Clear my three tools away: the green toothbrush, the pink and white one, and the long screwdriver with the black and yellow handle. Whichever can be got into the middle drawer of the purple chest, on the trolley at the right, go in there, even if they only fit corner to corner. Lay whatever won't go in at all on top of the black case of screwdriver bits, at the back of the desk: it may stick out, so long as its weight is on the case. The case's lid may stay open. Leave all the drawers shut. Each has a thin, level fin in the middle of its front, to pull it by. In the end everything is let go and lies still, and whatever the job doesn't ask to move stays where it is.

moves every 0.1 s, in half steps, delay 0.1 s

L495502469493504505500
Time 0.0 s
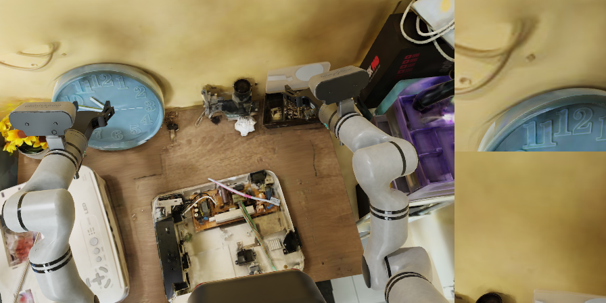C569 R541688362476561576595500531064e569672261 L426684348497557582600502502065e433671241

L489502441485510511500
L484504434485510511500e439488481
L478504436487508509500e434488470
L470510431485508509500
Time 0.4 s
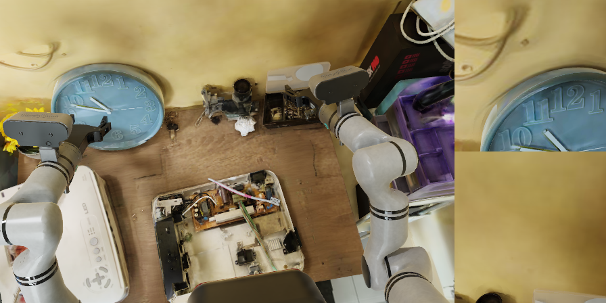C569 R541688362476561576595500531064e569672261 L424684336499565576599509494065e426670238

L470508431487508507500
L468508433490506505500
L464512433490504501500
L471510447494504499500
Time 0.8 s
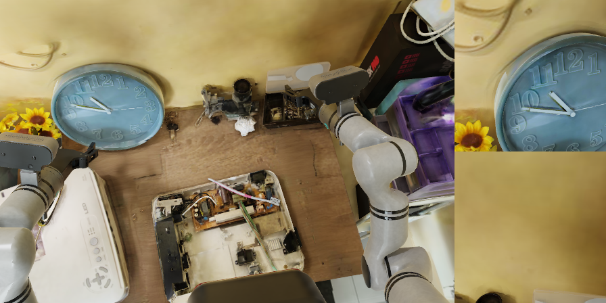C569 R541688362476561576595500531064e569672261 L418686322500570571599511488065e418669231

L468510449494504499500
L465512443494504497500
L463512442494502497500
L465514441494502497494
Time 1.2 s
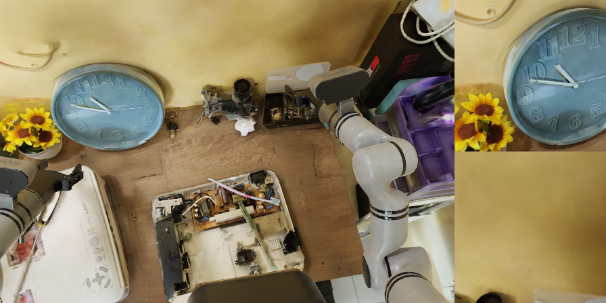C569 R541688362476561576595500531064e569672261 L411688311503573569598509485065e414668222

L463514439494504497494
L463514441492502495500
L465514443492502495500
L463512441494504497500
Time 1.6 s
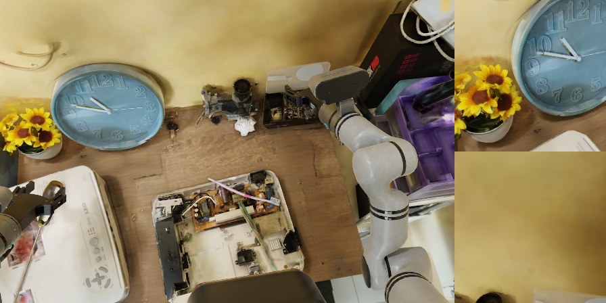C569 R541688362476561576595500531064e569672261 L404690299508575565598506481059e411666212

L465512441494504495500
L465514441494502495500
L465514441494502497500
L467512445494502497500
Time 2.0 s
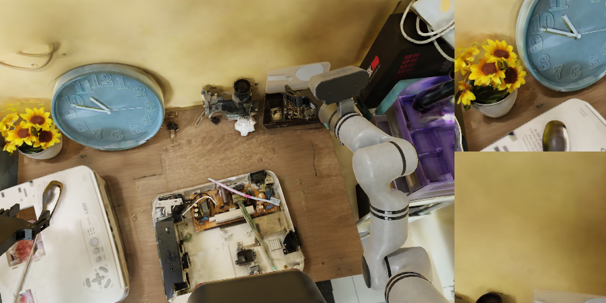C569 R541688362476561576595500531064e569672261 L397692288511577563598504478059e410664205

L479506466
L484506473496502498495
L485506471496502498495
L483506470
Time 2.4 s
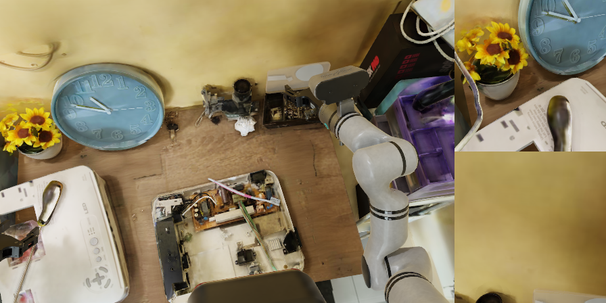C569 R541688362476561576595500531064e569672261 L393694282513578561597502477056e409662201

L488504477498502498500
L490504481
L489502485
L493502485
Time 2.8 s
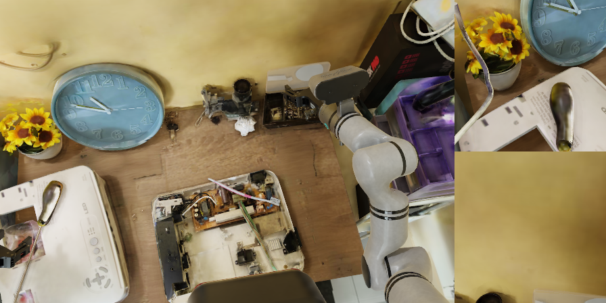C569 R541688362476561576595500531064e569672261 L391694278514579560597501476055e408661199

L493502485498500498500
L491504485
L493502487
L497502494
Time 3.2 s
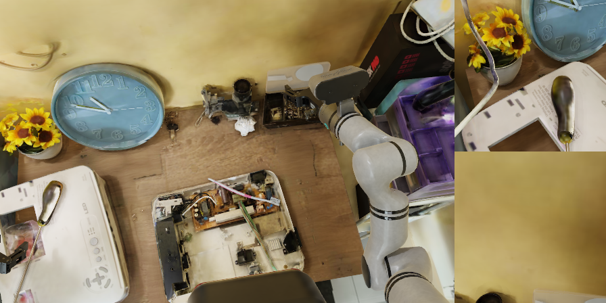C569 R541688362476561576595500531064e569672261 L390695276515579560597500476055e408660197

hold
hold
hold
L510512525498502500500
L522522550498504500500
